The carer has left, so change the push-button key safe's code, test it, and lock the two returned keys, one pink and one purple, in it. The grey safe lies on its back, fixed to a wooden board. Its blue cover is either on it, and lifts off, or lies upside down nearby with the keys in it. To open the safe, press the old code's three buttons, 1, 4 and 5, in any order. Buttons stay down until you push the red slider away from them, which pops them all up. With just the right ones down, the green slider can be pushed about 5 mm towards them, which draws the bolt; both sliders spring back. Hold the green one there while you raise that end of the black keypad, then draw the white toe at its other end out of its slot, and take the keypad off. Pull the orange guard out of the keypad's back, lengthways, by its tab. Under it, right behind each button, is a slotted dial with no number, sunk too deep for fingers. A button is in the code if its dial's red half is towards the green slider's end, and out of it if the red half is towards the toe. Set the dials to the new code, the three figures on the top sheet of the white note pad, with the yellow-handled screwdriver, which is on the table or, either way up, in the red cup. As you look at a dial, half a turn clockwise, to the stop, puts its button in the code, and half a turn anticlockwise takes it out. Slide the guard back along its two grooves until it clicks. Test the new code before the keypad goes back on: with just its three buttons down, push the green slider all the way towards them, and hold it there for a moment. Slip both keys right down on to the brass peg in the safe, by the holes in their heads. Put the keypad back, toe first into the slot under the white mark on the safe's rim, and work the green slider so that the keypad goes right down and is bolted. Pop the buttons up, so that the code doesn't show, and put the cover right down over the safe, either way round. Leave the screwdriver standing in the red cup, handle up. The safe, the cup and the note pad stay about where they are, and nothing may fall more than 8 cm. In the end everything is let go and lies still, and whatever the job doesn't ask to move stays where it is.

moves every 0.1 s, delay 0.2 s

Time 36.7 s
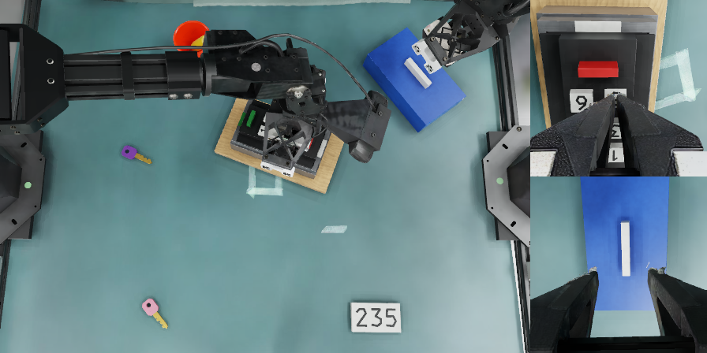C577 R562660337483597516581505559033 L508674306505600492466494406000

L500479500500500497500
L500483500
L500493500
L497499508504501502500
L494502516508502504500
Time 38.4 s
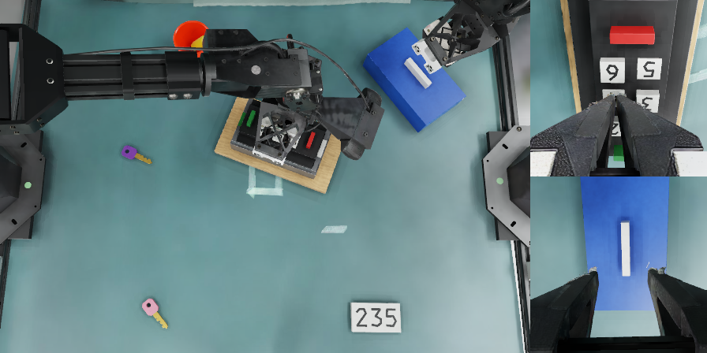C577 R562660337483597516581505559033 L505674313498600505463504407000

L500486501500500498500
L500479501501500497500
L501483501
L501492501
L493499498498500504500
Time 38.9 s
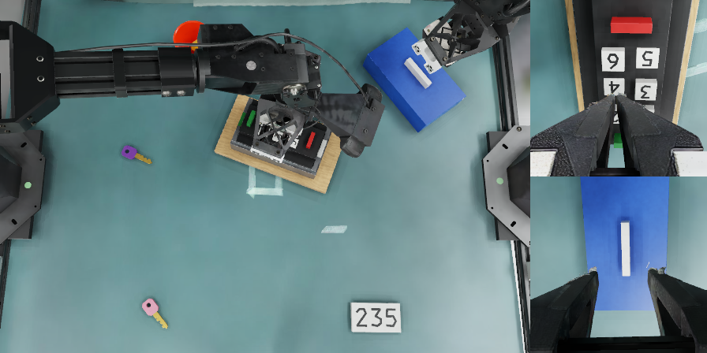C577 R562660337483597516581505559033 L504669313500600506463505407000

L486501495497499508500
L481502492495499511500
L480504492495499512500
L487506495496499508500
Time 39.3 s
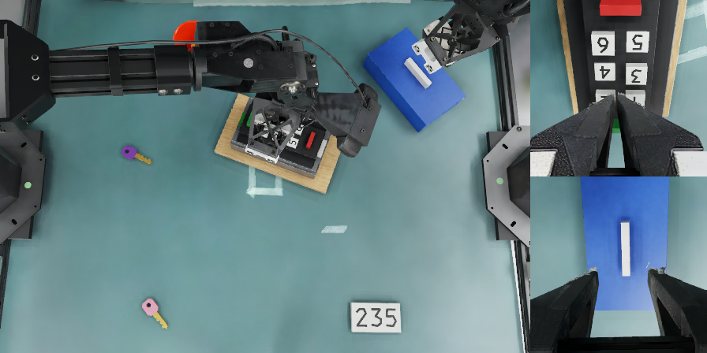C577 R562660337483597516581505559033 L500669311492600503463500407000

L495508498498500505500
L499515500499500504500
L500521500499500504500
L500525501499500504500
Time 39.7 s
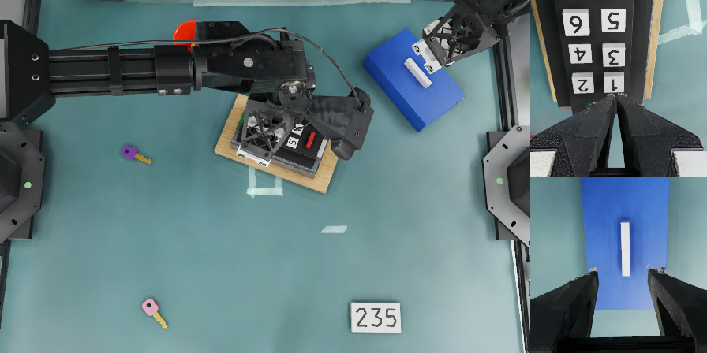C577 R562660337483597516581505559033 L497669310486599500464495407000

L500527501499500505500
L499521501499500504500
L499516500499500503500
L499503501500500501500
